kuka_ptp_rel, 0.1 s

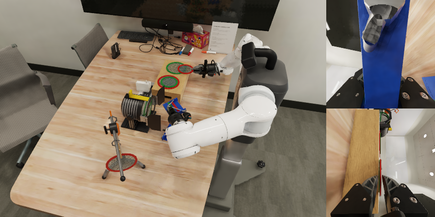R joints 84 13 -150 -56 -33 -28 -82, 328 -510 106, 91 41 -1, 1 0 100, 13. L joints 4 -56 53 -110 -10 12 46, 391 -52 130, 55 -81 -21, -33 2 -94, 20. Camera 182 810 1042, 19 -67 -71, -96 -27 0

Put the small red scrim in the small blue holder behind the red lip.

R: PTP_REL {A1 0.08, A2 0.05, A3 -0.01, A4 0.17, A5 -0.14, A6 -0.15, A7 0.08}
R: GRIP(0.0)
L: GRIP(0.0)
